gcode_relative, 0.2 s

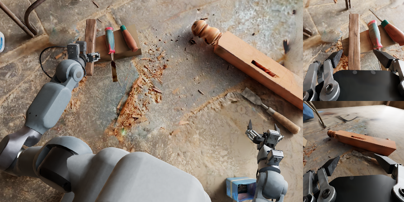R 435 -338 241, 81 20 -55, 26 -97 3, 101. L 413 502 174, 53 22 -82, 40 -92 1, 91. Camera 110 29 1431, 17 8 -98, 42 -91 0

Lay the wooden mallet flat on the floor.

T2 G91 G1 X2.7 Y5.6 Z-1.6 A0.0 B0.6 C0.5 S89.9
